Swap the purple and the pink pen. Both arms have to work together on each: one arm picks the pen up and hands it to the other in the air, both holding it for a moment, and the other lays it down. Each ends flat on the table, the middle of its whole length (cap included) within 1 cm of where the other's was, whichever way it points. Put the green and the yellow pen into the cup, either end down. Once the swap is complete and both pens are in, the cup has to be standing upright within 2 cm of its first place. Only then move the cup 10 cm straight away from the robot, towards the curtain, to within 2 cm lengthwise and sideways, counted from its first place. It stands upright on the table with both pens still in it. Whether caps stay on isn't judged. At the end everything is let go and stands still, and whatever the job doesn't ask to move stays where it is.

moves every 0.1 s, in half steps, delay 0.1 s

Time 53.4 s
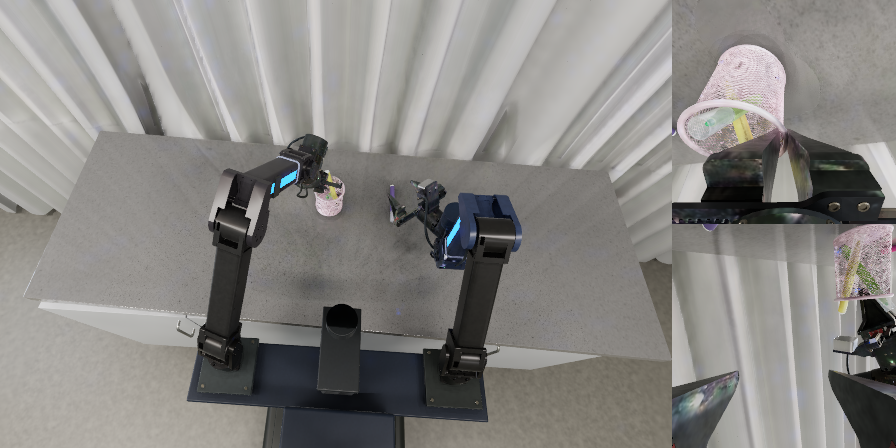C563 R547712383441511580419489442084 L488730400511592538405499530006

L505500564
L507498564
L507510558
L506524550
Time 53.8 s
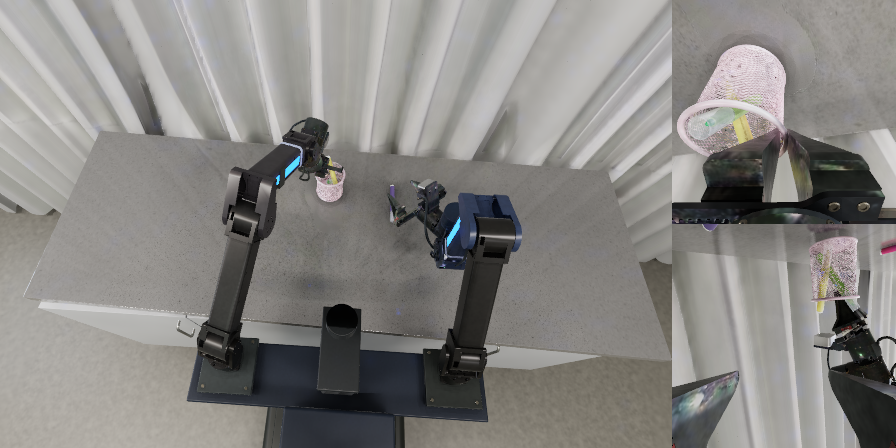C563 R547712383441511580419489442084 L489731413510592538404498530006

L505532526
L502532508
L504514502
L504510500
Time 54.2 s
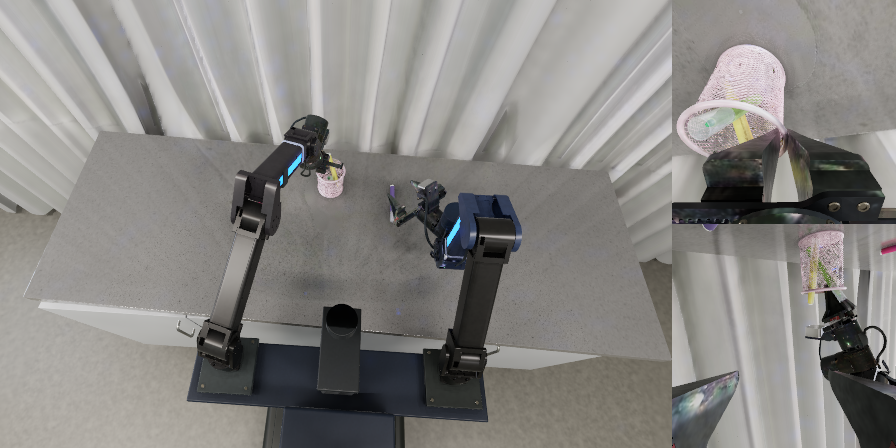C563 R547712383441511580419489442084 L490735418511592538405500530006

L502508496498500500522
L502510496498500500522
L502508496498500500516
hold
